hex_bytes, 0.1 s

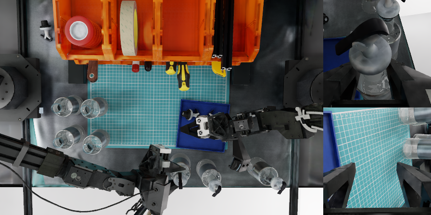R 83 759 -115, -81 55 -21, -58 -80 15, 46. L 52 689 -220, 84 53 -12, -16 2 -99, 25. Camera 866, 0 100 -7, 100 0 0

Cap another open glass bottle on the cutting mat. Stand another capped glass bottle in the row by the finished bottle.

7F77EF7FC8457EE7802AA7E7823832800800800C71
